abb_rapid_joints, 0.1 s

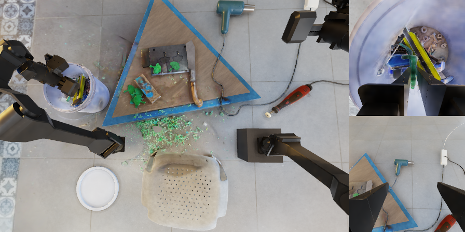R joints 1 69 73 -46 -1 0, 346 -299 406, 75 3 -66, 3 -100 -1, 86. L joints 40 107 72 -54 0 69, 257 528 162, 1 1 -100, -48 -88 -2, 8. Camera 56 31 797, 10 5 -99, 1 -100 -5
T_ROB_R: MoveAbsJ [1.1,69.3,73.5,-45.7,-0.8,0.3], vmax, fine, tool0;
T_ROB_R: g_MoveTo 86.0;
T_ROB_L: MoveAbsJ [40.3,107.2,72.5,-54.4,0.0,68.7], vmax, fine, tool0;
T_ROB_L: g_MoveTo 7.9;

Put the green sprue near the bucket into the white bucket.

T_ROB_L: MoveAbsJ [43.5,108.8,69.5,-50.5,0.1,65.6], vmax, fine, tool0;
T_ROB_L: g_MoveTo 0.0;
